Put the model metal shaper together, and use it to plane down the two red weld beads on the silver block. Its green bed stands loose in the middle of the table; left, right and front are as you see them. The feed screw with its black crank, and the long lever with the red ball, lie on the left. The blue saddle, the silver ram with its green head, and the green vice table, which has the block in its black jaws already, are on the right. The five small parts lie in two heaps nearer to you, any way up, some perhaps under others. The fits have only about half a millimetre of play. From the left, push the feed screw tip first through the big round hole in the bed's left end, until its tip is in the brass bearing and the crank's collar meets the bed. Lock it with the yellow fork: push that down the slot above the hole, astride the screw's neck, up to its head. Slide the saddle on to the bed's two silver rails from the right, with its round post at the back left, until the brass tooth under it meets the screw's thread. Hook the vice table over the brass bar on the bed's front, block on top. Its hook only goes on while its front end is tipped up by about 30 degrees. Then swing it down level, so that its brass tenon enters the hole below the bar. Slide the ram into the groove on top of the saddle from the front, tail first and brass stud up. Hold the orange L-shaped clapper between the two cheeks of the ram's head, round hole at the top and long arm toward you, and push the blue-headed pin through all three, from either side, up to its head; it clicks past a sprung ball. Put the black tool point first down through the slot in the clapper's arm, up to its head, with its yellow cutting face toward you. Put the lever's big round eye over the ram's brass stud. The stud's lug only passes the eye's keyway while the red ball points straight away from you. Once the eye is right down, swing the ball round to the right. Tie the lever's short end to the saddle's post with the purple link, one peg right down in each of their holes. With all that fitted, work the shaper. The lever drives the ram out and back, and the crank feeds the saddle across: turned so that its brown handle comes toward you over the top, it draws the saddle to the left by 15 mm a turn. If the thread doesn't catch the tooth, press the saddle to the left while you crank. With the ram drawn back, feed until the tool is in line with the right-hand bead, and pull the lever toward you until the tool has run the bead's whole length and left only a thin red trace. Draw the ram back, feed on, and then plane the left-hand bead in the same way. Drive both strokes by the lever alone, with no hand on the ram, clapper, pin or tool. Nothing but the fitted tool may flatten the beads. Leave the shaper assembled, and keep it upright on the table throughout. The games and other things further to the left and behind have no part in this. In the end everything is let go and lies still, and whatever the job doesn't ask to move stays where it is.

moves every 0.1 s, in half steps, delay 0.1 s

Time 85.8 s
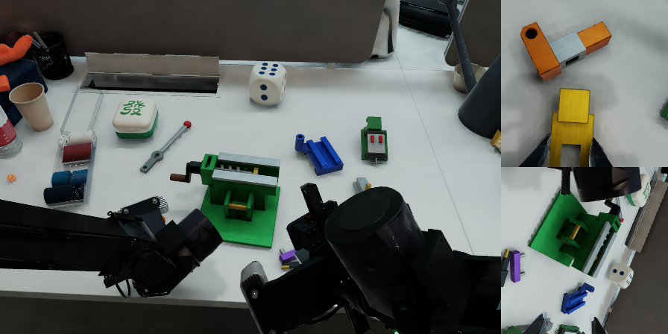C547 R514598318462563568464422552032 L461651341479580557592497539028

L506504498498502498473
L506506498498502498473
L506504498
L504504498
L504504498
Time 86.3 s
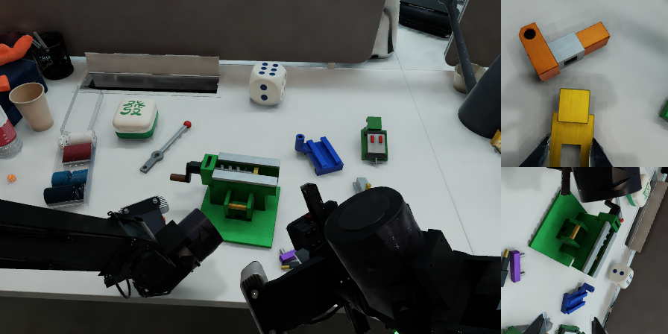C547 R514598318462563568464422552032 L461651341479580557592497539028

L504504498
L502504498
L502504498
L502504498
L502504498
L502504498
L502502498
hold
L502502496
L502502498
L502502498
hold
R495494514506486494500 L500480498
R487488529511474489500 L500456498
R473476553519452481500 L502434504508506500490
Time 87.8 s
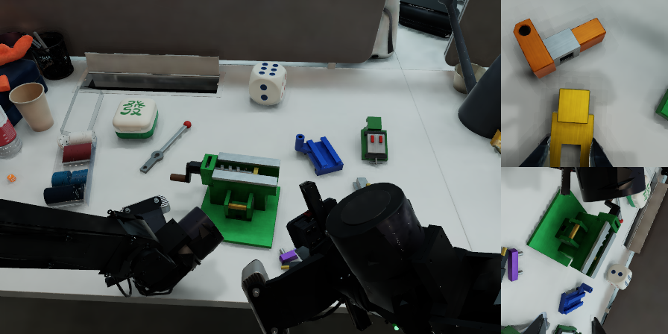C547 R514598319461563567461422549032 L463651340481582554593496538028

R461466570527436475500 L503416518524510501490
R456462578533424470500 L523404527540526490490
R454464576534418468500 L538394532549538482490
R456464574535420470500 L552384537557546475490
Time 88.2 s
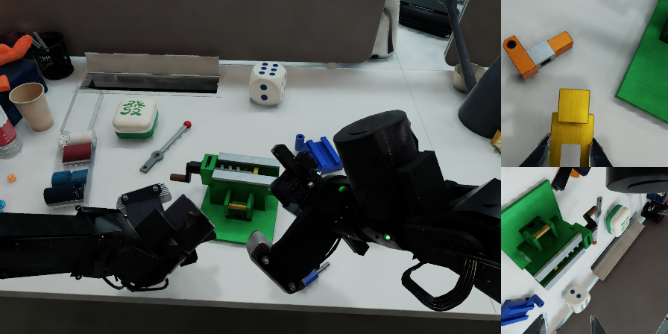C547 R508593334448561560436426519032 L467639340496578562596485524028

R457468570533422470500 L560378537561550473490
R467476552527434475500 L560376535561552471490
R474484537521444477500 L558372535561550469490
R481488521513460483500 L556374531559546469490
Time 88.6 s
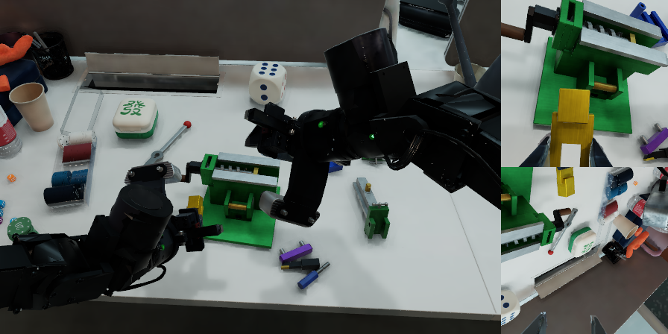C547 R501588348435561546425438477032 L480622344537554575591464481028

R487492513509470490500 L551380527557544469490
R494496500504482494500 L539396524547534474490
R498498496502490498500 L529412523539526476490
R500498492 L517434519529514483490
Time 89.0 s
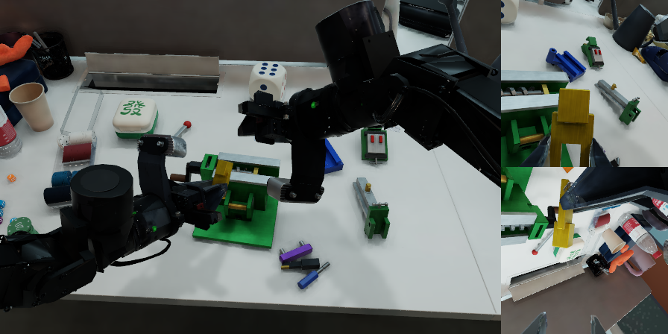C547 R499587351433563539426444462032 L491607347567526569572458446028

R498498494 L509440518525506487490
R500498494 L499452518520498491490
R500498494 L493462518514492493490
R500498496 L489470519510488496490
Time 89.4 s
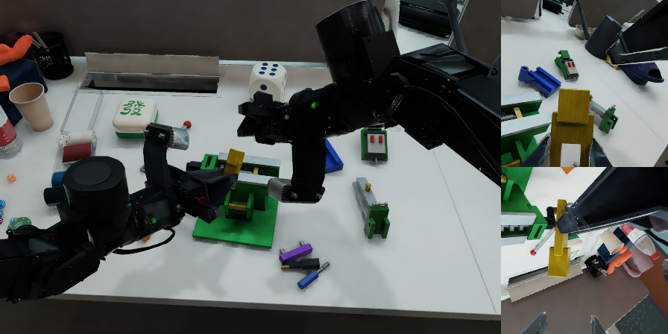C547 R499587351432563539426445461032 L494602347576516563564458435028

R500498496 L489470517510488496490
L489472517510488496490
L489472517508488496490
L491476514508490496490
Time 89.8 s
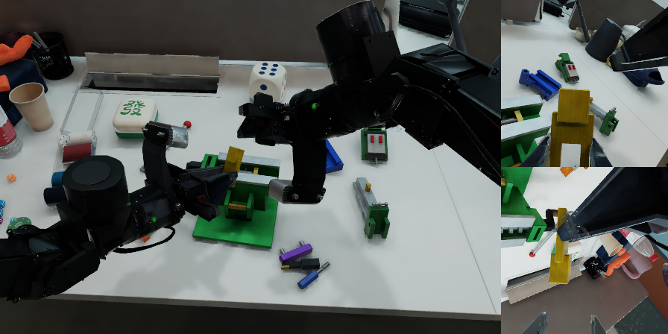C547 R499587350432563538427444461032 L494601348575515565564459435028

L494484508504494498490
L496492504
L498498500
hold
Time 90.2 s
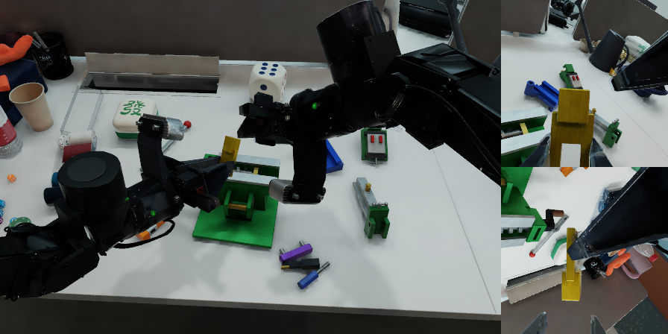C547 R499587350432563538427444461032 L493598349573512568566460436028

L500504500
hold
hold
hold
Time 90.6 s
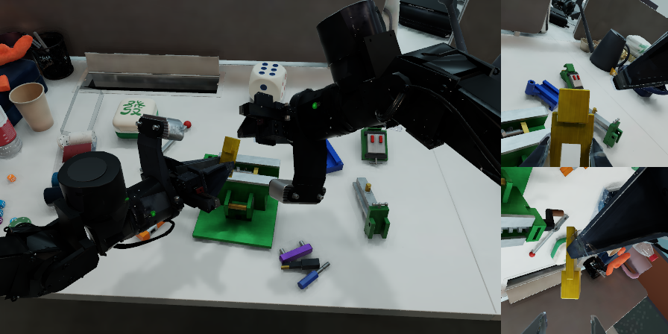C547 R499587350432563538427444461032 L493598349573512568566460437028

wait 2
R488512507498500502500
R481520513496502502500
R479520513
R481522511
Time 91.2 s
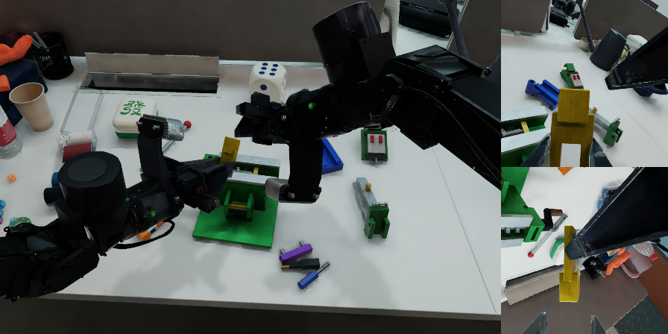C547 R497588351431563537427443461032 L493598349572513568566460437028

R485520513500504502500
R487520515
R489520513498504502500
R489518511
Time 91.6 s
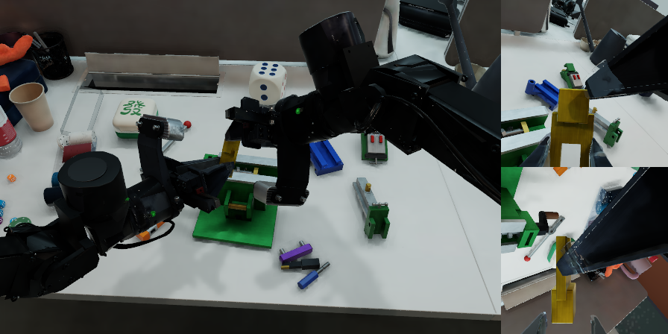C547 R494590353431562537428442462032 L493598349572513568566460437028

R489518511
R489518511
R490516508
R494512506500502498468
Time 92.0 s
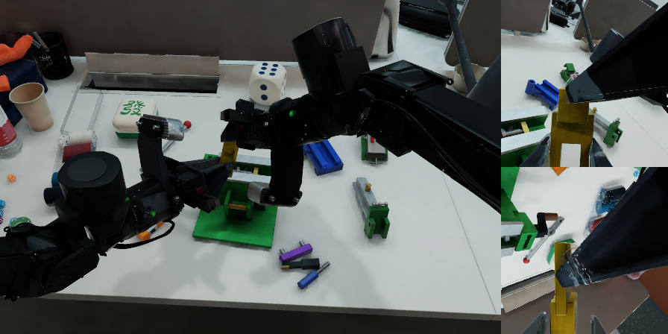C547 R493592354430561537428441462032 L493598349572513568566460437028

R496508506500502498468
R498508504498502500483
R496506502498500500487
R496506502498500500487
